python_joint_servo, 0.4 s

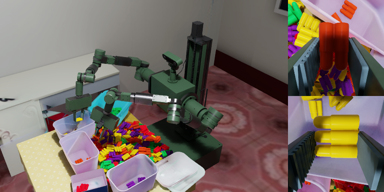R joints 21 87 2 -54 -81 -96 -43, 710 -144 162, 18 6 -98, -98 -8 -19, 42. L joints -44 86 34 -62 49 -72 104, 684 92 191, 34 -10 -93, 46 -85 26, 28. Torso joints 208. Base. Camera 1171 1265 1306, -46 -68 -56, -83 56 0
right.servo_j([0.361, 1.511, 0.039, -0.945, -1.421, -1.667, -0.754])
right.gripper.move(0.042)
left.servo_j([-0.767, 1.503, 0.590, -1.081, 0.857, -1.259, 1.810])
left.gripper.move(0.028)
torso.move(0.208)
base.move(0.000, 0.000, 0.000)

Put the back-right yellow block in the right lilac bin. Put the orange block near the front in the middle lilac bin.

right.servo_j([0.323, 1.527, 0.042, -0.880, -1.409, -1.691, -0.797])
right.gripper.move(0.029)
left.servo_j([-0.726, 1.517, 0.583, -0.994, 0.861, -1.268, 1.954])
left.gripper.move(0.013)
